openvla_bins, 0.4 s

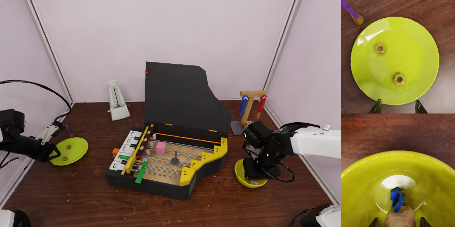R 298 231 657, -1 67 74, 100 -4 5, 45. L -456 155 708, 19 39 90, 92 25 -30, 39. Camera 630, -1 -78 -62

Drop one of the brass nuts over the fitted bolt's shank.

127 95 100 129 127 127 122 128 128 128 128 128 128 101
